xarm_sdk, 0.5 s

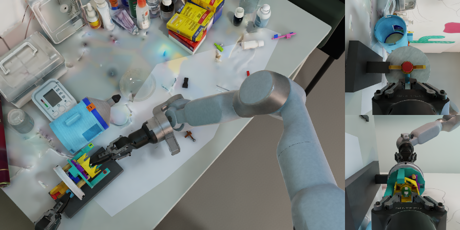R 493 35 120, 12 99 -1, 2 0 100, 22. L 455 137 120, 38 -92 -2, 2 -2 100, 11. Camera 126 24 1280, 28 -21 -94, -59 -81 0
right.set_servo_cartesian([492.5, 34.5, 119.8, 90.4, -1.3, 173.0])
right.set_gripper_position(181)
left.set_servo_cartesian([454.6, 136.7, 120.2, 91.4, 0.8, 22.3])
left.set_gripper_position(92)

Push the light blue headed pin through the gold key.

right.set_servo_cartesian([492.5, 34.5, 120.6, 90.3, -1.3, 173.0])
right.set_gripper_position(285)
left.set_servo_cartesian([457.5, 137.7, 120.2, 91.2, 0.5, 22.0])
left.set_gripper_position(214)
